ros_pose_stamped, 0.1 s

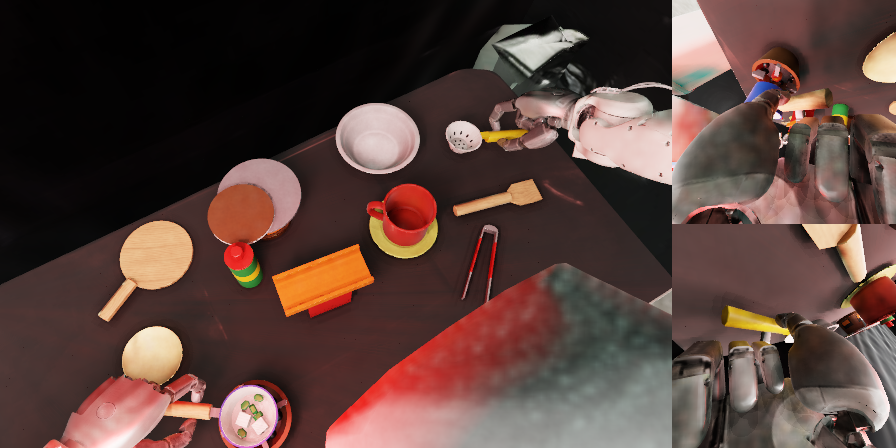R 495 -464 37, 20 39 -90, -91 42 -2, 16, tips -41 -85 195, -38 -108 195, -23 -78 100, -3 -80 92, 15 -86 82. L 320 238 117, -15 -36 -92, 83 -55 8, 16, tips -40 88 191, -40 114 194, -19 78 98, 0 79 92, 19 85 82. Camera 203 79 817, 34 -20 -92, -51 -86 0
right_pose: {position: {x: 0.4946, y: -0.4637, z: 0.0370}, orientation: {x: -0.526, y: 0.821, z: 0.114, w: 0.193}}
right_gripper: {position: 0.0163}
right_thumb: {thumb_x: -0.0412, thumb_y: -0.0848, thumb_z: 0.1948}
right_index: {index_x: -0.0383, index_y: -0.1080, index_z: 0.1951}
right_middle: {middle_x: -0.0228, middle_y: -0.0782, middle_z: 0.1002}
right_ring: {ring_x: -0.0028, ring_y: -0.0801, ring_z: 0.0924}
right_little: {little_x: 0.0151, little_y: -0.0860, little_z: 0.0817}
left_pose: {position: {x: 0.3197, y: 0.2381, z: 0.1175}, orientation: {x: 0.866, y: 0.458, z: -0.153, w: 0.128}}
left_gripper: {position: 0.0159}
left_thumb: {thumb_x: -0.0397, thumb_y: 0.0880, thumb_z: 0.1911}
left_index: {index_x: -0.0401, index_y: 0.1139, index_z: 0.1938}
left_middle: {middle_x: -0.0190, middle_y: 0.0782, middle_z: 0.0981}
left_ring: {ring_x: 0.0005, ring_y: 0.0792, ring_z: 0.0924}
left_little: {little_x: 0.0191, little_y: 0.0852, little_z: 0.0816}

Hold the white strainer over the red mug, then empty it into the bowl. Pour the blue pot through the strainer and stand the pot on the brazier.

right_pose: {position: {x: 0.4941, y: -0.4408, z: 0.0748}, orientation: {x: -0.577, y: 0.788, z: 0.121, w: 0.178}}
right_gripper: {position: 0.0000}
right_middle: {middle_x: -0.0227, middle_y: -0.0781, middle_z: 0.1003}
left_pose: {position: {x: 0.3330, y: 0.1977, z: 0.1435}, orientation: {x: 0.849, y: 0.481, z: -0.174, w: 0.133}}
left_gripper: {position: 0.0000}
left_middle: {middle_x: -0.0190, middle_y: 0.0782, middle_z: 0.0982}
left_ring: {ring_x: 0.0005, ring_y: 0.0792, ring_z: 0.0925}
